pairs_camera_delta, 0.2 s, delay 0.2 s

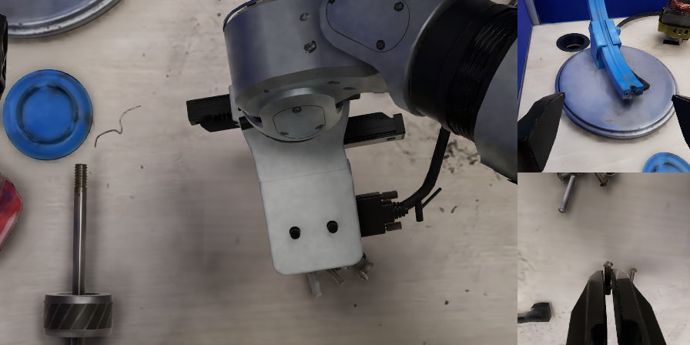R 26 -12 661, 8 26 96, -99 13 4, 4. L -196 -93 616, 27 -90 35, 96 26 -7, 82. Camera 694, -4 -5 -100

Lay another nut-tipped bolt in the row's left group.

R: position x=-2 y=-8 z=+16 rotation rx=+0.6 ry=+0.5 rz=+9.6 grip=-4 | L: position x=+0 y=+0 z=+0
